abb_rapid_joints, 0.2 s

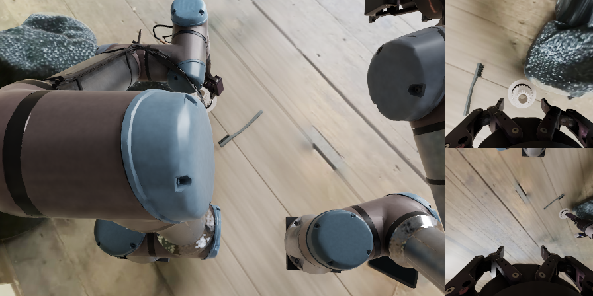R joints -71 -54 -111 -78 81 15, 378 -283 433, 47 -1 -88, -2 100 -2, 87. L joints -88 -95 -128 -48 91 32, 427 106 71, 0 0 -100, 50 87 0, 87. Camera -43 -3 859, 34 4 -94, 6 -100 -2
T_ROB_R: MoveAbsJ [-71.2,-54.5,-110.9,-78.3,81.4,15.5], vmax, fine, tool0;
T_ROB_R: g_MoveTo 87.5;
T_ROB_L: MoveAbsJ [-88.3,-94.5,-127.7,-48.0,90.7,32.3], vmax, fine, tool0;
T_ROB_L: g_MoveTo 87.0;

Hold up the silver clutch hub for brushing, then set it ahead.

T_ROB_L: MoveAbsJ [-88.2,-95.0,-128.0,-47.3,90.7,32.4], vmax, fine, tool0;
T_ROB_L: g_MoveTo 80.6;
